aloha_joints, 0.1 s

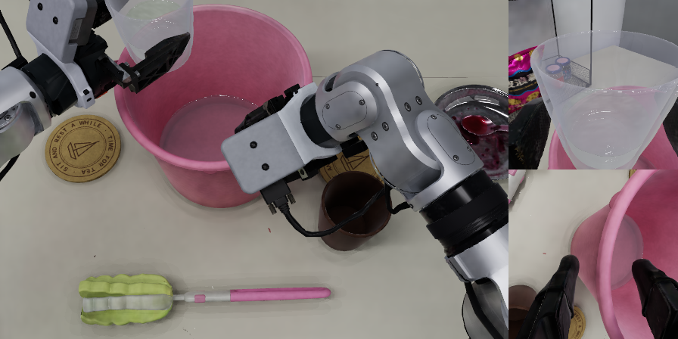R joints -83 -52 56 16 16 -2 75, 344 -53 174, 11 53 -84, 76 50 41, 39. L joints -61 40 -15 6 -51 41 -16, 441 53 255, 74 -66 -11, -67 -75 2, 75. Camera 82 -59 693, 42 2 -91, 4 -100 0
[-1.067, 0.698, -0.256, 0.103, -0.898, 0.717, -0.272, 0.90, -1.448, -0.910, 0.972, 0.273, 0.272, -0.039, 1.304, 0.47]

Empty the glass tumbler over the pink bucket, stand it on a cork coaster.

[-1.082, 0.691, -0.258, 0.109, -0.887, 0.698, -0.277, 0.41, -1.450, -0.909, 0.977, 0.284, 0.278, -0.050, 1.306, 0.48]
